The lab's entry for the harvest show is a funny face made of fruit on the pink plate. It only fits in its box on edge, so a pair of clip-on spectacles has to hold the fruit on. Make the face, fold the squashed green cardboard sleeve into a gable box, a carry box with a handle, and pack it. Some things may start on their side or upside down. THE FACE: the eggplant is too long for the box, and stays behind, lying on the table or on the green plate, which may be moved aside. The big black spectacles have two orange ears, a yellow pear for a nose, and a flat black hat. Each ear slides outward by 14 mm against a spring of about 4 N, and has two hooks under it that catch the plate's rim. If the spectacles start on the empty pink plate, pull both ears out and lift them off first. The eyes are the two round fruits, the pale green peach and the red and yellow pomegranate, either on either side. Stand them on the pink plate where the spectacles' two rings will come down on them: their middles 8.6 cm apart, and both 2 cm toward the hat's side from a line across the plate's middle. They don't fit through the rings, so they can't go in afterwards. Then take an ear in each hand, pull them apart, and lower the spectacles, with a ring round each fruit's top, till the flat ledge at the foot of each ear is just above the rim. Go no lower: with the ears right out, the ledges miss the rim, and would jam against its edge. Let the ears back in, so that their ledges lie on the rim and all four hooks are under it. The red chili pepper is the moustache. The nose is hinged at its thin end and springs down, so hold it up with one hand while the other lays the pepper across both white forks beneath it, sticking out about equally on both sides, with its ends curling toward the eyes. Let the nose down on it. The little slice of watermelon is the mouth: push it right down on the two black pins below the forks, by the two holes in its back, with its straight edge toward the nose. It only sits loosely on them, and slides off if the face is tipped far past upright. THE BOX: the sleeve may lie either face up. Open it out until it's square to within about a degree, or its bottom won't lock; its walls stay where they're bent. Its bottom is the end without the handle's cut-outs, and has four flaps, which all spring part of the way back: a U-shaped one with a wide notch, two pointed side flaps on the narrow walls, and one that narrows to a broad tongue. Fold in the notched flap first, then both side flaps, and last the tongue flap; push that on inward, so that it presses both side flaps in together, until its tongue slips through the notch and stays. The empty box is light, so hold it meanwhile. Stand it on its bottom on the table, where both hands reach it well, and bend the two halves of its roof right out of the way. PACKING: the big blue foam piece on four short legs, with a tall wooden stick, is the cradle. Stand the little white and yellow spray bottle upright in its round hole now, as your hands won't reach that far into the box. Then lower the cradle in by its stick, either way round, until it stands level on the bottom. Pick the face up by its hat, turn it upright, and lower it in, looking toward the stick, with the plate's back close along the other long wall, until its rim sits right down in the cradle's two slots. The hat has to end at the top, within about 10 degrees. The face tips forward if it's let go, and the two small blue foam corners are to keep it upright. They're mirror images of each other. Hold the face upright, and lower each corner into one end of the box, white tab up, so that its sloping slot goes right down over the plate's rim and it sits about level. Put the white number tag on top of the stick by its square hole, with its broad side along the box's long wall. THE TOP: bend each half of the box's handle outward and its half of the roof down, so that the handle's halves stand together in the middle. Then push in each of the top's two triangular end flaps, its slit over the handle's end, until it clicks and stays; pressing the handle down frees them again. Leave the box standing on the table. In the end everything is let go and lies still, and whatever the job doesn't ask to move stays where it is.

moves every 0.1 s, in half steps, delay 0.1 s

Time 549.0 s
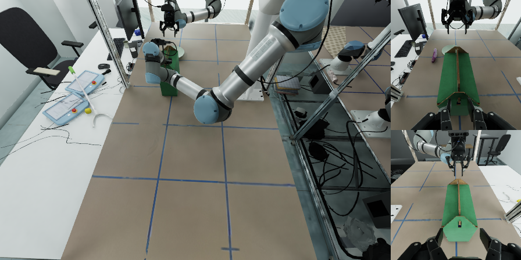C556 R456667571496571429400500506079 L453673500504571571600500494044

L497470466500500500529
L499484480500500500519
L498492488500500500511
L499496490
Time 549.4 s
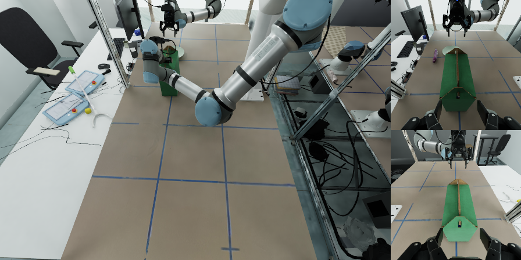C556 R456667571496571429400500506079 L453668495504571571600500494077

L499498492
L499500494
L499500494
L499500494
L499500496
hold
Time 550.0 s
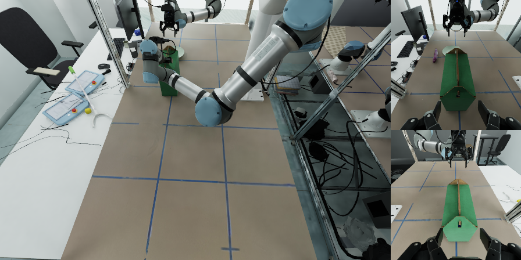C556 R456667571496571429400500506079 L453668495504571571600500494079

hold
hold
hold
hold
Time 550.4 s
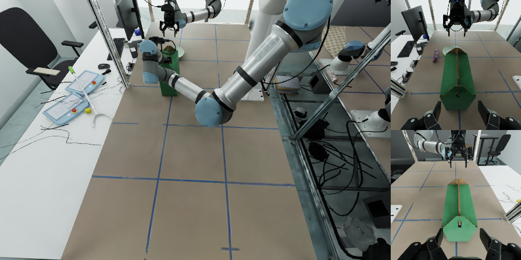C556 R456667571496571429400500506079 L453668494504571571600500494079

hold
hold
hold
hold
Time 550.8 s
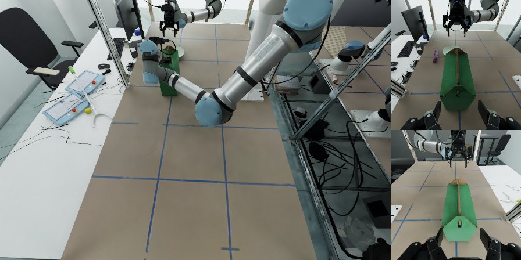C556 R456667571496571429400500506079 L453668494504571571600500494079

hold
hold
hold
hold
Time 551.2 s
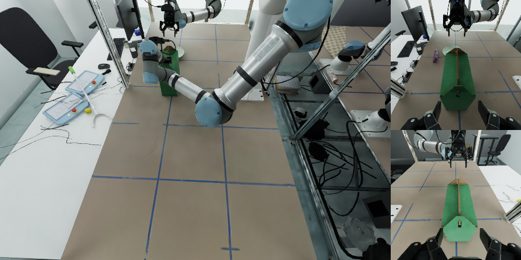C556 R456667571496571429400500506079 L453668494504571571600500494079

done
